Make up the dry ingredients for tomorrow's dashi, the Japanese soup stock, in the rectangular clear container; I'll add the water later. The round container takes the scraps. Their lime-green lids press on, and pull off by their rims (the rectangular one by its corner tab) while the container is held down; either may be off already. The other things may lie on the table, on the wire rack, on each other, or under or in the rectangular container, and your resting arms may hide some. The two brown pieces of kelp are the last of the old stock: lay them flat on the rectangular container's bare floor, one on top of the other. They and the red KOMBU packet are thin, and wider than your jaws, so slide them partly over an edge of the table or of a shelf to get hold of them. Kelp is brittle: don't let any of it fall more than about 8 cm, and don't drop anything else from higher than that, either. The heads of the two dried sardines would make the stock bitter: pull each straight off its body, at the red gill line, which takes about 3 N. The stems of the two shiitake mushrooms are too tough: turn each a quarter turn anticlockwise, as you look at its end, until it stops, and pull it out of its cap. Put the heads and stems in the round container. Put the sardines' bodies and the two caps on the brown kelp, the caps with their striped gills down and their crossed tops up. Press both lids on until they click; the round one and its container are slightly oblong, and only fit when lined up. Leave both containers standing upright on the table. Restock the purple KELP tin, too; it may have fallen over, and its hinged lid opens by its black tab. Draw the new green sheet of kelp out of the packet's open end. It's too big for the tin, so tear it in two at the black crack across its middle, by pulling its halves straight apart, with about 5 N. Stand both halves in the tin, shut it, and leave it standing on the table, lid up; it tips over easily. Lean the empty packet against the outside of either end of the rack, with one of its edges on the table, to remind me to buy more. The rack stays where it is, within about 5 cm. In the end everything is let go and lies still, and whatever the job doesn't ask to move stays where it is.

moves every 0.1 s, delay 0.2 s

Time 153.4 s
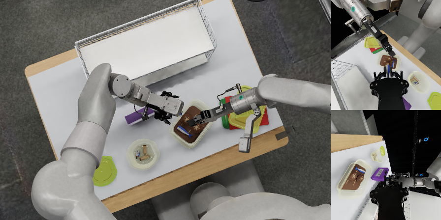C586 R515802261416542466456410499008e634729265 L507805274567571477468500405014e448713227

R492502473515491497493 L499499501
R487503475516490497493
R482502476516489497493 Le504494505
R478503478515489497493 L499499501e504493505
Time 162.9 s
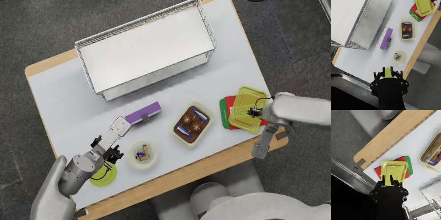C586 R575832271497600500403497524019e646727254 L458799249521594527578500438021e421702164

R506501504500503499500
R505501503500503499500
R506501503500504499500
R507501503500504499500
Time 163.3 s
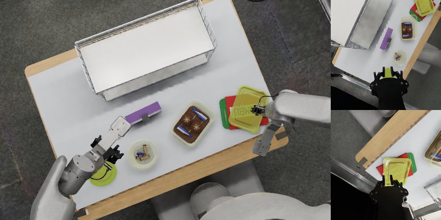C586 R578832273498600500404498529019e646726254 L458799249521594527578500438021e421702164

R505501502
R502501501
hold
hold
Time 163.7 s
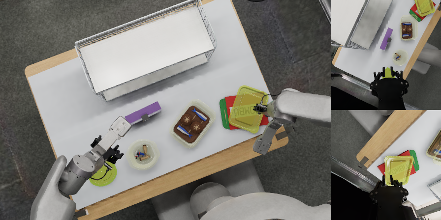C586 R580832274500600500405500532019e647725254 L458799249521594527578500438021e421702164

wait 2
R500509499500501500500
R501517498500503500500
R501518496
R500514497
R499510498
